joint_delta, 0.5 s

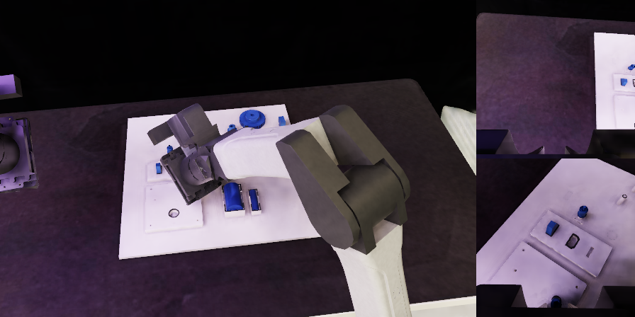R joints 27 116 76 -11 0 -1, 430 -30 29, 56 29 -78, 46 -89 0, 25. L joints -4 87 78 -41 -3 -3, 378 227 192, 64 0 -77, 0 -100 0, 25. Camera -128 -10 731, 67 -14 -73, -21 -98 -1

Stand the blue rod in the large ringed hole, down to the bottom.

R449434577359502506501
